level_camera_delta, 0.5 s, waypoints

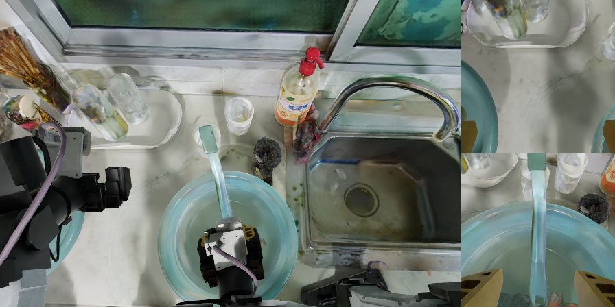R -5 587 61, -12 56 82, 98 -7 18, 55. L -252 515 155, -2 83 56, 100 0 4, 94. Camera 768, 0 93 36, 100 0 0

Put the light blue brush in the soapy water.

R496480501501500508501 L500500500500500500501
